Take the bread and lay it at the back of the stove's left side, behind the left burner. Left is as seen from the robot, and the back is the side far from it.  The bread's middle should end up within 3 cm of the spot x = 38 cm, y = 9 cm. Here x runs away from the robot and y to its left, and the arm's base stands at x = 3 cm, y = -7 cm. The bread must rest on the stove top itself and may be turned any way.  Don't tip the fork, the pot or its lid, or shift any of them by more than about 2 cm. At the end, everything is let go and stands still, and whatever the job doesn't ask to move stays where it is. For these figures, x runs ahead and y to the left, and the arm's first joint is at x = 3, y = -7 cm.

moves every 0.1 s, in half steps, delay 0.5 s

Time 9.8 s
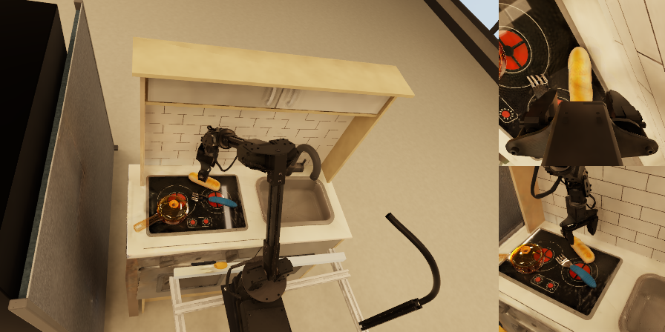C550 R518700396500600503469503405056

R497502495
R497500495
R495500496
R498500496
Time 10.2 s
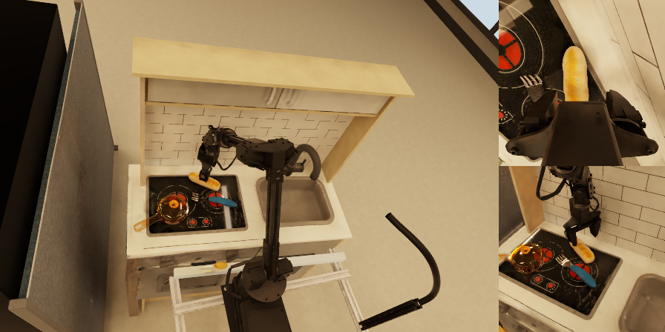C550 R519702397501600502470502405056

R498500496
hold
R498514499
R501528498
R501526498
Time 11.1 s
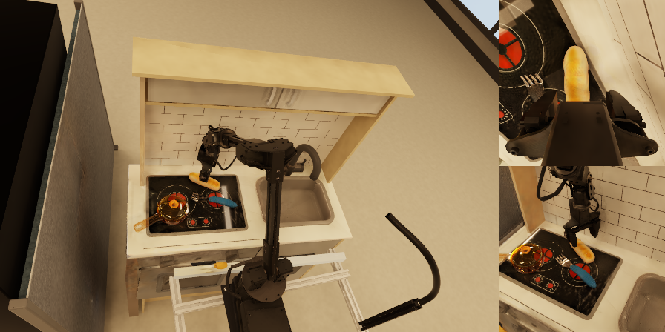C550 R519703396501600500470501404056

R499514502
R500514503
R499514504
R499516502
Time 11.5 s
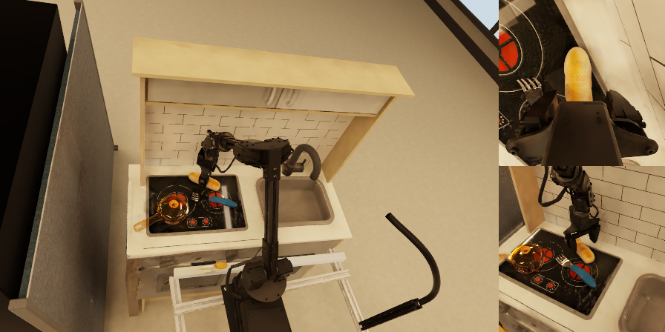C550 R519707396502600499471500404056

R497510503502500501460
R497504503502500501460
R499502504503500500460
R499500504503500500476
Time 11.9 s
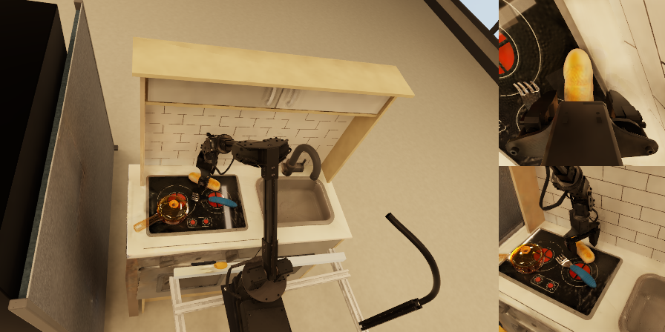C550 R519710396502600499471499404056

R499500504504500501477
R499500504504500501477
R499502504502500501477
hold
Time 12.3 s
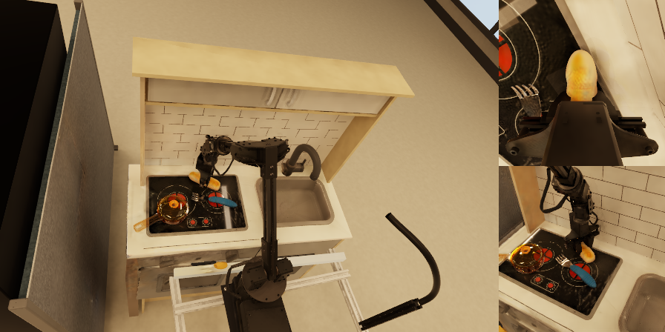C550 R519711395502600498471499404024

hold
hold
hold
R497478500
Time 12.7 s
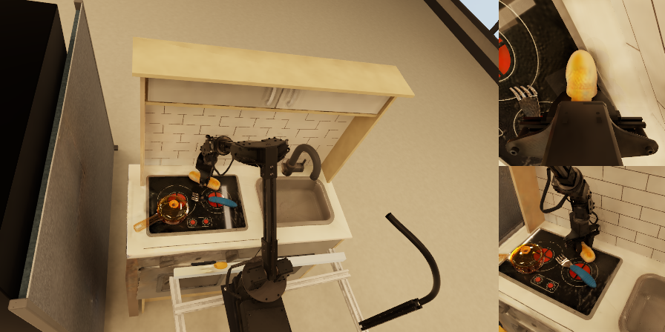C550 R519711396501600499471500404023

R493454499
R464444490500486500490
R438438481500470500490
R420464476502464501490
R420486476503468500490
R435500478500476500490
R462500486498486499490
R478514489497486497490
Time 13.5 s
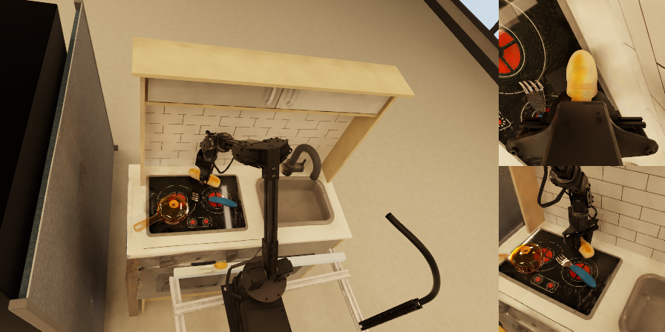C550 R517706395502600498475499403023

R484526488497482497490
R482528490498482499490
R482522490498486499490
R483516496500488500490
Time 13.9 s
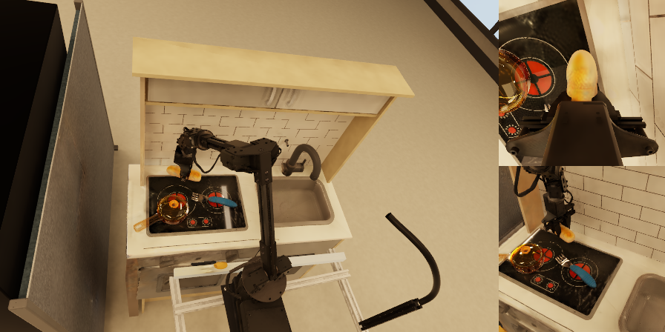C550 R502702392500600502493502400023

R491514498500492500490
R496514499
R497516500
R497516500
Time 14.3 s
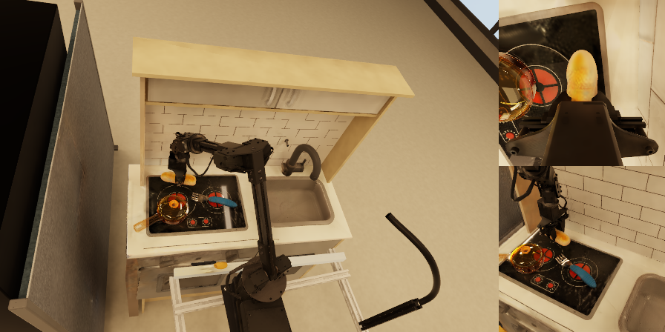C550 R500706390501600499504499400023

R497514500
R496506502
R497500500
R497498500
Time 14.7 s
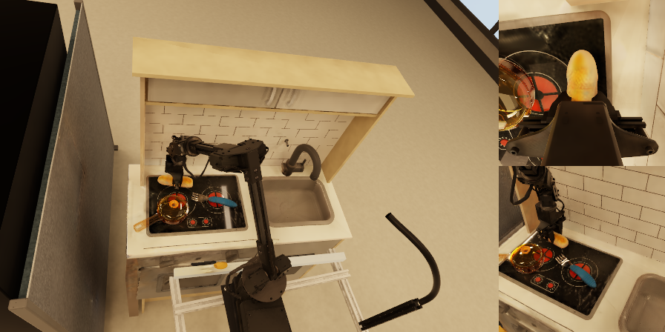C550 R498709390502600499508499400023

hold
hold
hold
hold
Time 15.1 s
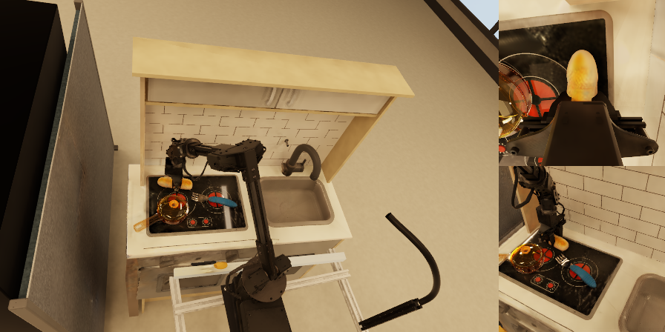C550 R498711390502600499508499400023

hold
hold
R499500502500502500534
R500500500500502500534
R500500500500500500527
R500500500500500500507
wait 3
R500480500
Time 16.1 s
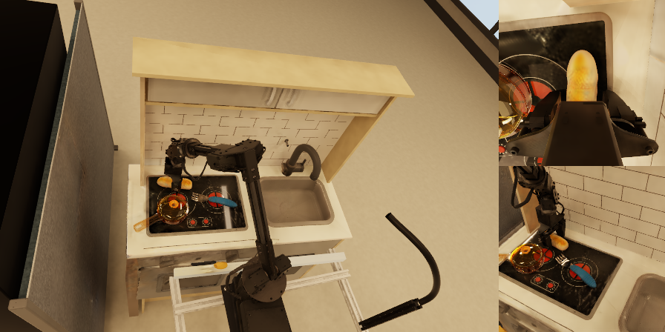C550 R498711390501600500508499400049

R501460498
R506438490
R510412485
R511424481
R511446481
R510474485
R506490490
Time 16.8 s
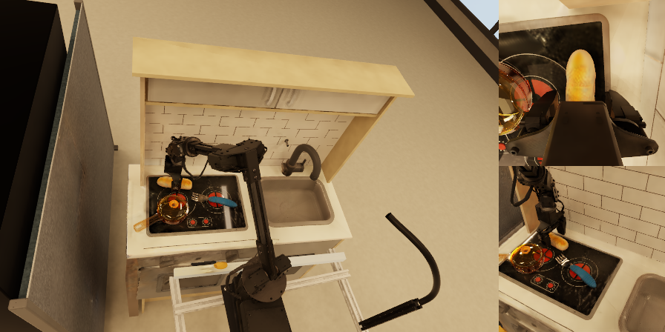C550 R498708390501600501508500400055

R505500491
R507502492
R507502492
R505500494
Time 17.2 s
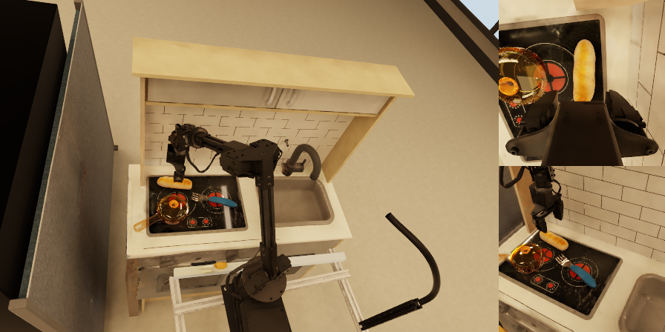C550 R498695388500600502508502400055

R504500495
R504500495
hold
hold
hold
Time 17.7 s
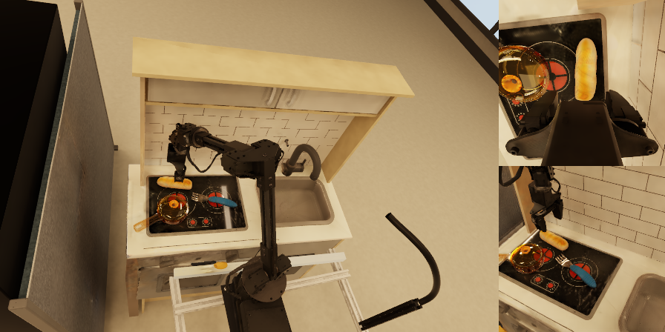C550 R499694388500600501508501400055

hold
hold
hold
hold
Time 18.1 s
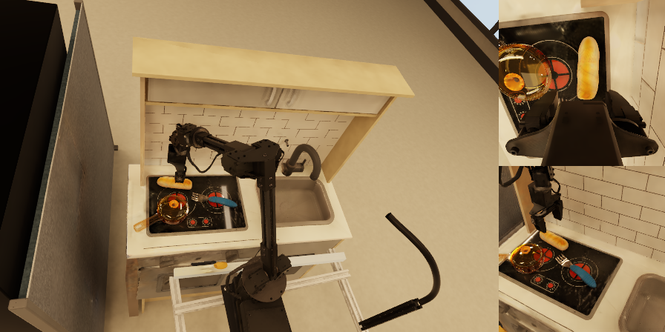C550 R499694387501600501508501400055

hold
hold
hold
hold
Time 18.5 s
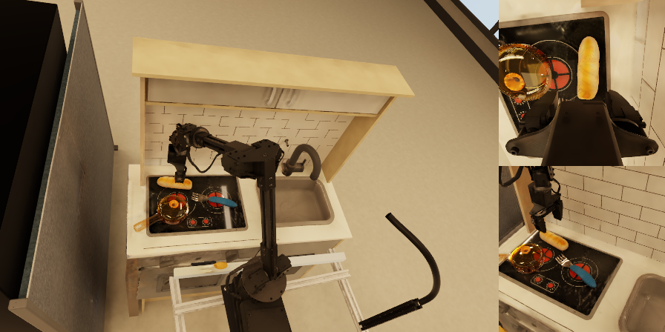C550 R499694387501600501508501400055

hold
hold
hold
hold
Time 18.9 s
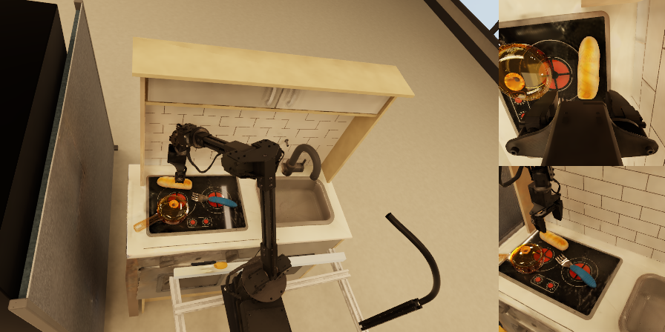C550 R499694387501600500508500400055

done
